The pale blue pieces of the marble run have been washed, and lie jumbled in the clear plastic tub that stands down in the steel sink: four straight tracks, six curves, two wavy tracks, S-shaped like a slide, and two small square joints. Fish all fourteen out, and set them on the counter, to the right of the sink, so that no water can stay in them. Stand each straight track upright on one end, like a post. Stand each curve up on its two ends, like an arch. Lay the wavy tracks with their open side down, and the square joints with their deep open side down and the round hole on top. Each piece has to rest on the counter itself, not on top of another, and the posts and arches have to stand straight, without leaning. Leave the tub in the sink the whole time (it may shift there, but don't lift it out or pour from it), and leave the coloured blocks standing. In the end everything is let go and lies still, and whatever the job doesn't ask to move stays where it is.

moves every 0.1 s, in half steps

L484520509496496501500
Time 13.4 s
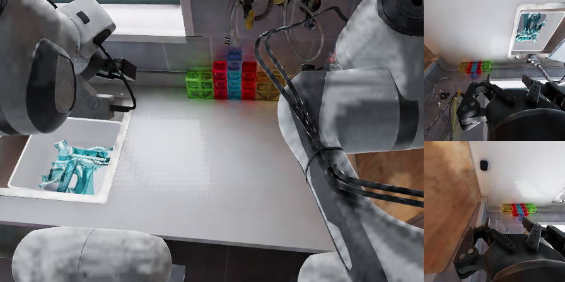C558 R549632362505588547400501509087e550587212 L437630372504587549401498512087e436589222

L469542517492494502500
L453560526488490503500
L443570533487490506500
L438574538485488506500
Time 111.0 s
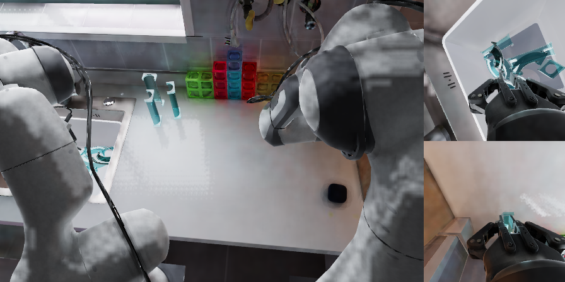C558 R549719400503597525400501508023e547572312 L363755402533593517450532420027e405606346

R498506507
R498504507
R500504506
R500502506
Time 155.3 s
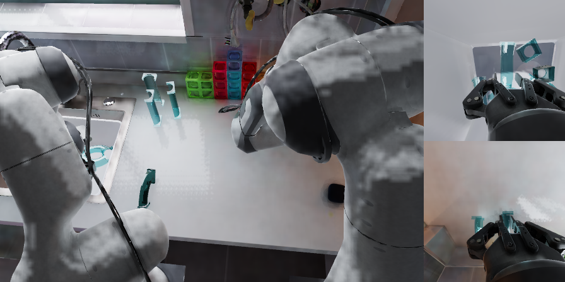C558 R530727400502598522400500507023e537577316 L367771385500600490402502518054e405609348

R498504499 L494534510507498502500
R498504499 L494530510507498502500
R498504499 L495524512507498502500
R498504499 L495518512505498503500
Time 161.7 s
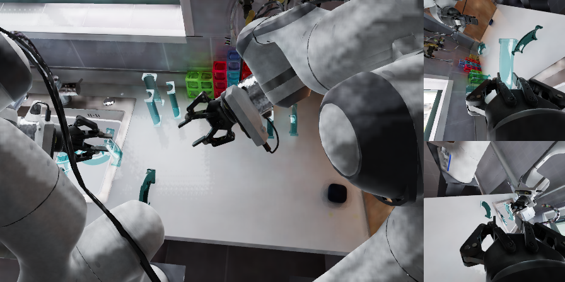C558 R471678367414544474449431551056e548566299 L416702378586547518470577443037e411575316

R472506520485510529500 L591452477487480446490
R475506522485510529500 L594454478486480444490
R477508521484510532500 L594454478486482444490
R477508521481510535500 L592454478486484444490
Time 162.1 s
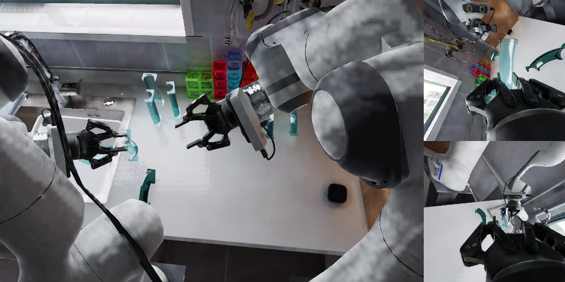C558 R468676364408528472460429558056e547568304 L429698376594525525496577437037e408577318

R481514522478512539500 L582456481488488449490
R485518521475512544500 L572458484490492455490
R489522526482510532500 L559462490492494463490
R490526532489510520500 L552464492491496469490
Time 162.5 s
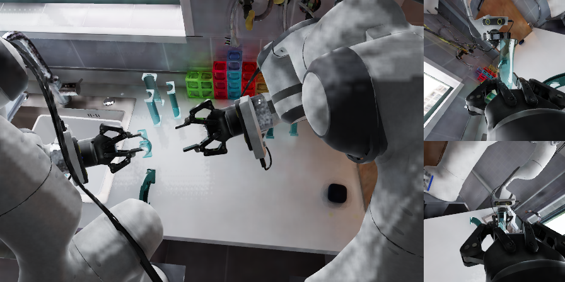C558 R468675363404509472474430566056e547572312 L440695375596507528514573433037e406580321

R489522534496508509500 L540468495494498479490
R486514533499508504500 L534470497496498485490
R486512533499508504500 L529472498497498488490
R488514530499508502500 L524472497498500492490
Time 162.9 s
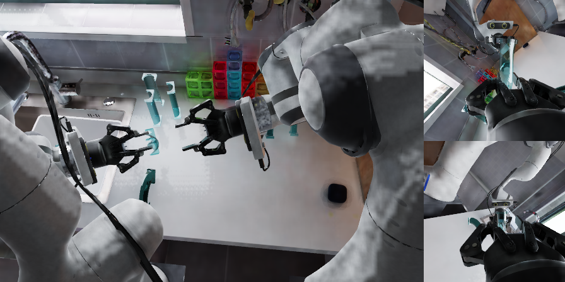C558 R467675364404505473477430567056e547574315 L445694376595502530519571432037e406581322

R492516525499506502500 L517474495498500494490
R497518518 L518474497
R499514511 L520476497
R499508504 L522476498
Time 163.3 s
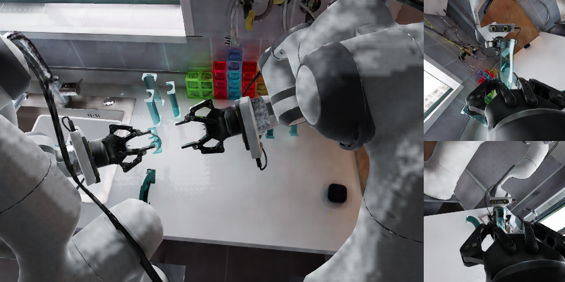C558 R466678367403504475479430568056e546576318 L447694376595501530521571432037e406581322

L526476497
L520478497
L515480494
L510480493
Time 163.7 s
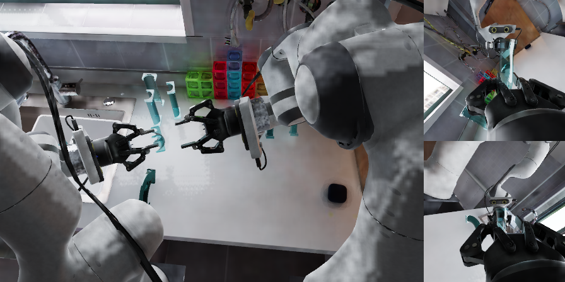C558 R466678367403504475479430568056e546576318 L449693377595500530521571432037e406581323

L506480492
L506480492
L506480492
L506480492
L505482495
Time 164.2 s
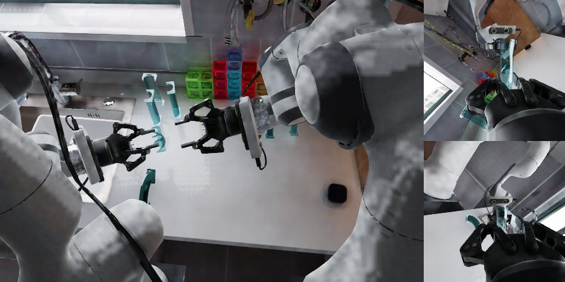C558 R466678367403504475479430568056e546576318 L449692376595500530521570432037e407580322

L503486495
L501492498
R501502496
R501502496
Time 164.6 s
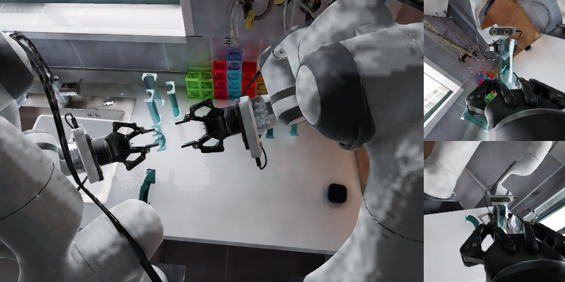C558 R466677367403504475479430568056e546576318 L450690376595501530521570432037e409578320

R501502496 L498504501
L498504501
L498504501
L498504501
L498504501
L498504501
L498504501
L498504501
R481500493500498506500 L498504501
R465500485500496515500 L498504501
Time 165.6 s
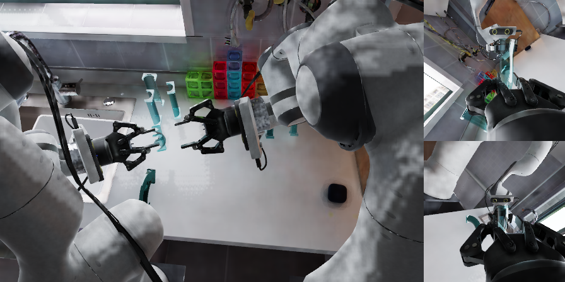C558 R465677366403504475479430568056e546576318 L450690375595501530521570432037e409578320

R456500483500496515500 L496502501
R453502486499498513500 L497502503
R459502493501500510500
R465502500500500508500
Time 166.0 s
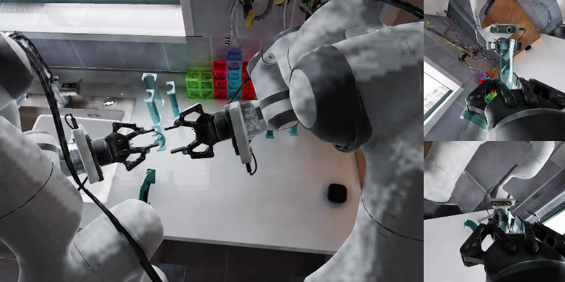C558 R459677363404501473480429568056e544577318 L450691376595500530521570432037e408579321

R471502502500502508500
R474506505502502506500
R477508506
R477508506
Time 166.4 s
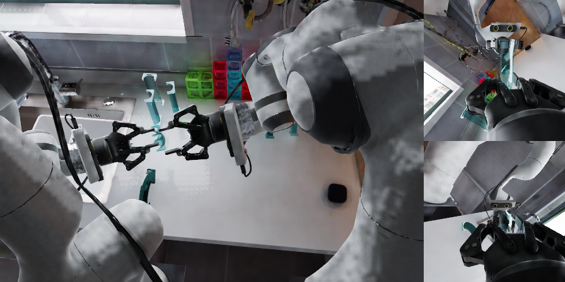C558 R456676362404500472480429568056e543577318 L450691376595500530521570432037e408579321

R475508507
R475508507
R479508508
R486508510
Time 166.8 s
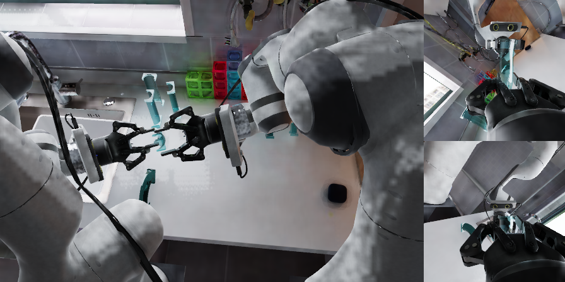C558 R454676361404500472480429568056e543577318 L450691376595500530521570432037e408579321

R491508511
R493508512
R493508512
R493508512
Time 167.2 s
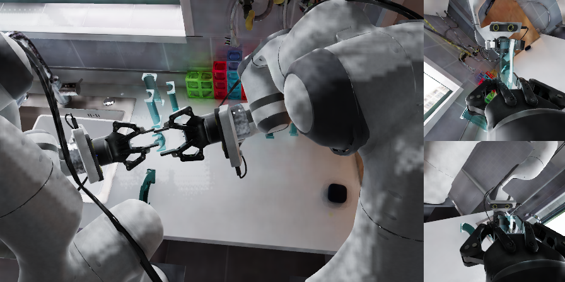C558 R454676361404500473481429567056e543577318 L450691376596500530521570432037e408579321

R493508512501502504460
R494506510501500504460
R496504507499500502460
R497502503499498502460
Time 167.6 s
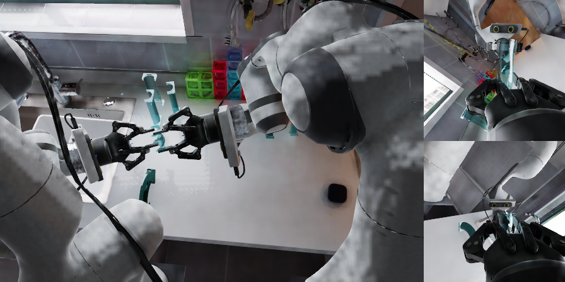C558 R453677363404499474482428567042e542578319 L449691376596500530521570432037e408579321

R500502500498500501460
R502500499498500501460 L503498497
L505498496
L505498496
L505498496
L505498496
L505498496
L505496496
L505496496
L505496496
L503496497
L503496497
L503496497
L504496499
L504496499
L504496499
L502496499
L502496499
L502496499
L502496499
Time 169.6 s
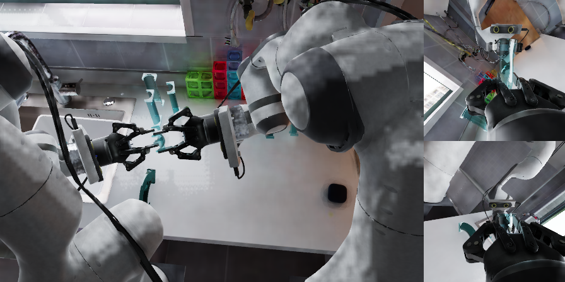C558 R453677362404498473483429568042e542578320 L449691376596500530521570432037e408579321

hold
hold
L502496499502500499516
L502496499502500499516
L502498499502500499516
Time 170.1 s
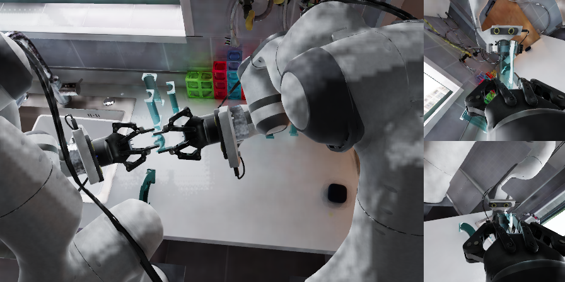C558 R453678362404498473483429568042e542578320 L451690375596499529522570432047e408579321

L497502503501500502511
R499496504 L486510510
R499494504 L483512513
R499494504 L485512513
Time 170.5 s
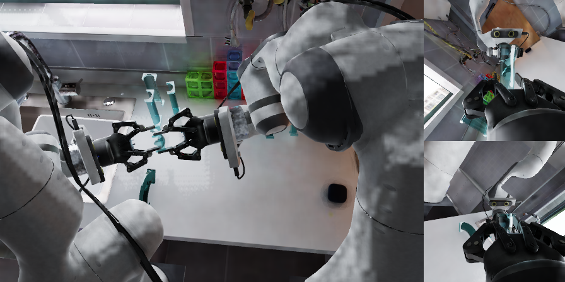C558 R453678362404498473483429568042e542579320 L451689374596498529522571432053e409578320

R501496502 L484514511
L488514508
L491512505
L495508504
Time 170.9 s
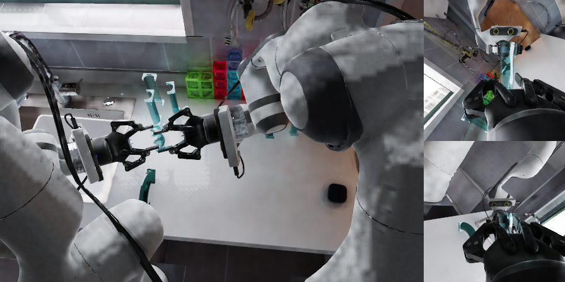C558 R453678363404498473483429568042e542579320 L450690376596500529520571433053e408578320

L498506501
L473504493
L448504485
L432504480502506506500
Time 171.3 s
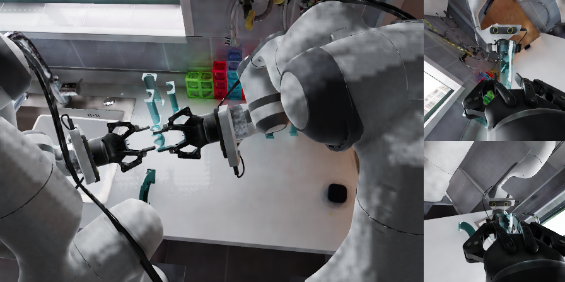C558 R453678363404498474483428567042e542578320 L446691375595502530520571433053e408578320

L427500475506510513500
R529508498505504488490 L447496482511520524500
R556516501509508474490 L468492488515526531500
R582518504517508464490 L478494496519530538500
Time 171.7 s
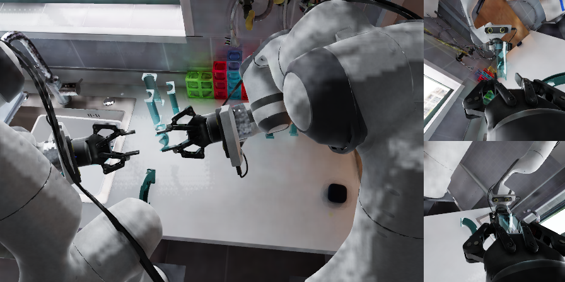C558 R456680365403506477480428566042e543576317 L436693373596511524508575434053e407578318

R596516500520508459490 L481498497521532544500
R599512499523506456490 L471506500522532548466
R599514497523504456490 L463514500522530550466
R597518498523502456490 L449522502522528550469
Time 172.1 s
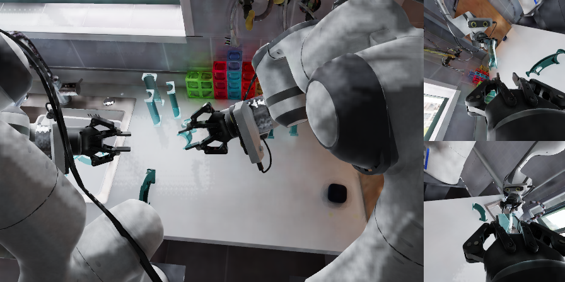C558 R470683368406529484467426559042e547570307 L430695374594532513481579441036e412574316

R595520498524502458490 L440526502522526550479
R595524498522500459490 L433532504520526550489
R595526498520498459490 L429534505520524550500
R596526500520498459490 L425536506520524548500
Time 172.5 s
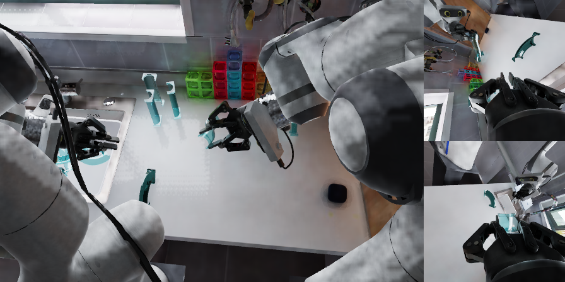C558 R484687370414550490452429551042e551565297 L419700376584554508456576451019e415572314

R594528503520496461490 L424536505517524547500
R594528503518494462490 L424536505517524547500
R594528503518494462490 L425538506515526546500
R593530505516492462490 L426540508515526546500
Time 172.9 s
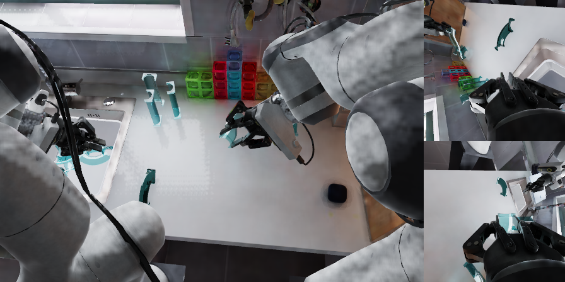C558 R498692372426567497439435544042e553563291 L406707378569572506435565462019e417571314

R593530505517492464490 L428542510513528546500
R591532506517490464490 L430546511512528544500
R593532505515490465490 L433550514512528544500
R591534506513490463490 L436556516510530543500
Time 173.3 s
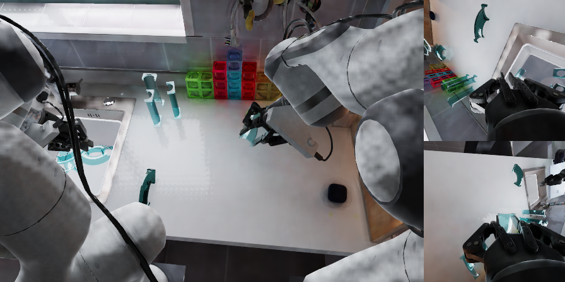C558 R512696375440580502426443537042e554563288 L393713382550587505417549473019e418572315

R591534506513488463490 L438566517510530543500
R591534506513488463490 L443574518508530543500
R591534506513486463490 L447578519506530542500
R591536506511486464490 L454582521506532542500
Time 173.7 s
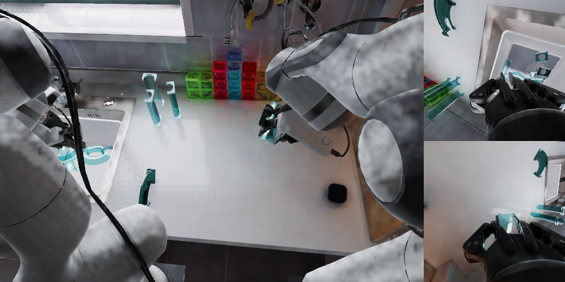C558 R526700378456589507416456531042e555563287 L383721387529596505405529486019e417574320

R591536506509486464490 L457584525503532541500
R591538508509486464490 L459586526503534541500
R592540510509486464490 L460586528503536539500
R592544510506486463490 L462584529500542537500
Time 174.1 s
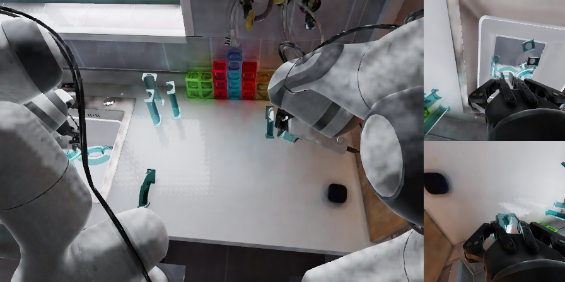C558 R539703381472595513408470525042e555563288 L376732392508599506400508500019e417579328

R592548510504484463490 L461580530500546535500
R590552510504484462490 L461574532497550532500
R589552513502484464490 L461570532494552529500
R578552511501484466490 L462566529491554526500
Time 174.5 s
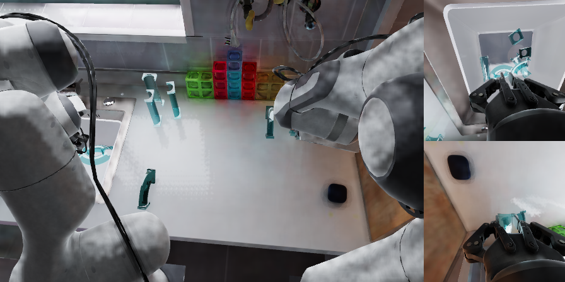C558 R553708383489598516403486519042e556564292 L371740397493600506403492522019e417586337

R571548509500486471490 L464562529490554524500
R554548508495484476490 L466558526488556522500
R543550505492484479490 L467556524488556522500
R528550503492486486490 L470552521485556519500
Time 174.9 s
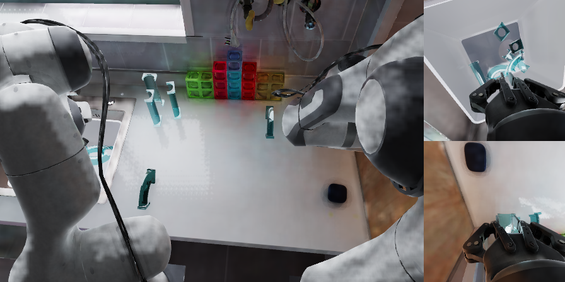C558 R560712384499599517401497514042e557565296 L366746401483598505413483545019e418593344

R518550505491488490490 L474548520484554517500
R510548506492490494490 L476544517485550514500
R508546506492492494490 L479538514485546513500
R507544504495492495490 L480536510487542512500
